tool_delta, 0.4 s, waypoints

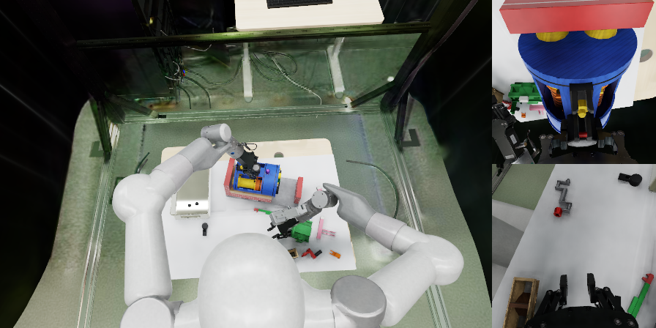R 81 1137 256, -65 71 -28, -39 0 92, 25. L 16 1033 477, 49 87 -9, 18 0 98, 34. Camera 1229, -2 90 43, 100 2 0

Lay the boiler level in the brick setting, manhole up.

R500501500500501500501 L500500501500500499515
